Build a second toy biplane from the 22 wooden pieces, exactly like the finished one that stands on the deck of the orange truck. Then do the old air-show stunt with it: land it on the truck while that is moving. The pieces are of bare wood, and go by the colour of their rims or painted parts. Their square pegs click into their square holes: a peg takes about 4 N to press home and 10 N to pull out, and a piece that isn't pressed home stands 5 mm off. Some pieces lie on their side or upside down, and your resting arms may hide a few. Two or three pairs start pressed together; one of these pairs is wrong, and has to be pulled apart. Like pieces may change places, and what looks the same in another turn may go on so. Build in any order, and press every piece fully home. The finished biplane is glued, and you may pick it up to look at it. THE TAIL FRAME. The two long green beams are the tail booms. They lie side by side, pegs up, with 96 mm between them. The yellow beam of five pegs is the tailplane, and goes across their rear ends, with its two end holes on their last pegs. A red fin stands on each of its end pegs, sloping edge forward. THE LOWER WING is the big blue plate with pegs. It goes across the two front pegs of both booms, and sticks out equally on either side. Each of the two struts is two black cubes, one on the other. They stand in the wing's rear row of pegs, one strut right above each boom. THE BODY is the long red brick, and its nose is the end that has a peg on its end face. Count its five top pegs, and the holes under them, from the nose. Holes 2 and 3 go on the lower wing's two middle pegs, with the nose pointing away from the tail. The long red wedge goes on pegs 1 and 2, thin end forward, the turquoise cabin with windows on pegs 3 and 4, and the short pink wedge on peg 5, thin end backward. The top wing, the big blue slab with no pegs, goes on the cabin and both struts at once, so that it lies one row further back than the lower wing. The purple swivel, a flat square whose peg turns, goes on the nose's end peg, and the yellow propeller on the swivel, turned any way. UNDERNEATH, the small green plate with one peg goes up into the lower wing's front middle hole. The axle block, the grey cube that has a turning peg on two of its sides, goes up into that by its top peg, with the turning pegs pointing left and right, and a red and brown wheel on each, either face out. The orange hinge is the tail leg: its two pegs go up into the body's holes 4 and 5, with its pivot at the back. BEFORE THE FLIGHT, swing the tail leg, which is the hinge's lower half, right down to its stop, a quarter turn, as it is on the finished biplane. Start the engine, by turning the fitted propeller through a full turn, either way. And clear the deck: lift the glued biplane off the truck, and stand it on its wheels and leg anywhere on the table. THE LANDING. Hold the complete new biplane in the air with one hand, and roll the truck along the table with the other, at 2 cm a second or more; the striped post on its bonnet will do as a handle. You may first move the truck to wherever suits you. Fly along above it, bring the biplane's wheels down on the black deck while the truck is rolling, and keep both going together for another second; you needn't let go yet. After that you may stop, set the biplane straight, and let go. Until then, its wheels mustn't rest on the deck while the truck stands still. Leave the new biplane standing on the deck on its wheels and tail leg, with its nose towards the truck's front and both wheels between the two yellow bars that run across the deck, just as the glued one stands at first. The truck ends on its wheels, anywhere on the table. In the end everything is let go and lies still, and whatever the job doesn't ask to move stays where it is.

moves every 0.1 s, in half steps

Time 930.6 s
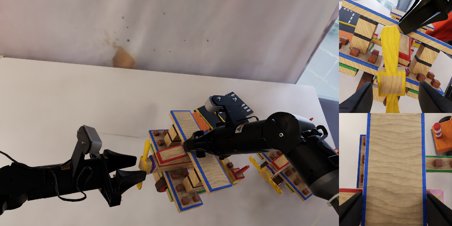C553 R513617319447578534584543534063 L482615303585542533549464420050

L514504512
L514504512
L516504512
L515502510
